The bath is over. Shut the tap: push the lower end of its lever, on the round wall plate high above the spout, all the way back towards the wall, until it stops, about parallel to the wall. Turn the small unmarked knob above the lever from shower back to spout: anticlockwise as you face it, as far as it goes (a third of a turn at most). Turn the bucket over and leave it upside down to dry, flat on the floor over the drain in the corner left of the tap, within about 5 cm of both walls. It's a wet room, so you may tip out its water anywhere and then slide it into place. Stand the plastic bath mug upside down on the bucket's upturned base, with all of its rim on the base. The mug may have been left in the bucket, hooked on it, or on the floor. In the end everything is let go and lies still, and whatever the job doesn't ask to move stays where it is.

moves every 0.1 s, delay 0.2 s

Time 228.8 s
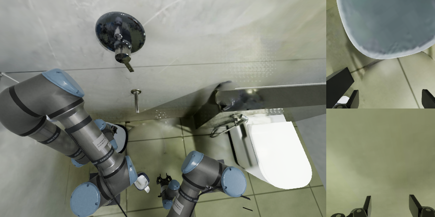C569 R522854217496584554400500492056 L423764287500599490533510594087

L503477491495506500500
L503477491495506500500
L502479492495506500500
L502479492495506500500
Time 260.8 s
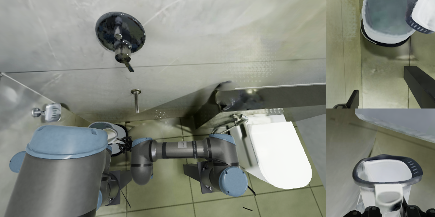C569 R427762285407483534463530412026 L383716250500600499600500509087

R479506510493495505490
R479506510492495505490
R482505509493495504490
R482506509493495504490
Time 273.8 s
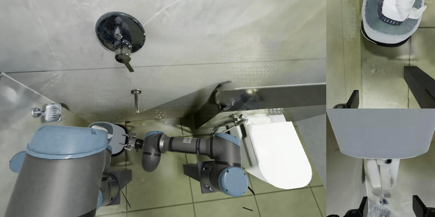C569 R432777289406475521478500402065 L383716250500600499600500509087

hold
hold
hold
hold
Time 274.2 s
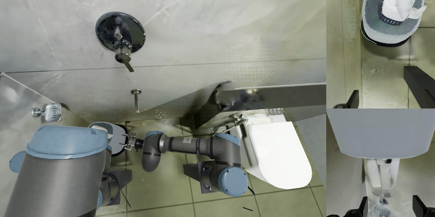C569 R432777289406475521478500402065 L383716250500600499600500509087

done
